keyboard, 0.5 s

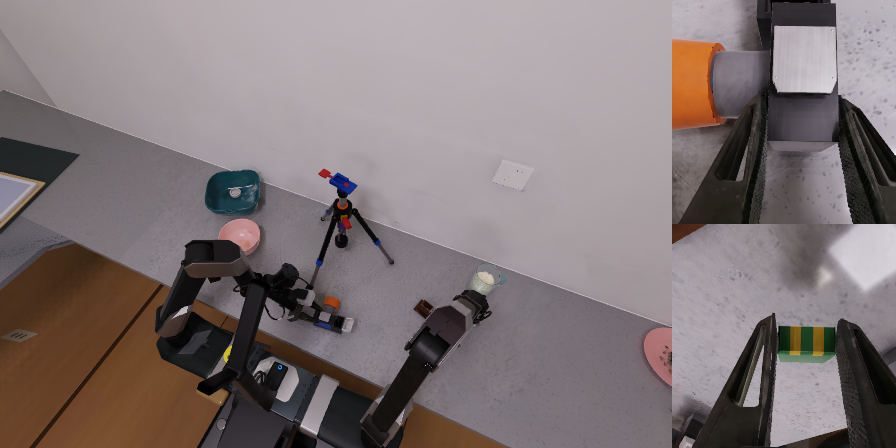R 307 1079 366, -9 99 11, 30 13 -94, 27. L -56 1096 436, 78 57 -27, -33 0 -95, 32. Camera 1152, 0 81 59, 100 0 0

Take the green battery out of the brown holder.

R> a14 f4 s28 k4 e12 j16 x27 L> x32
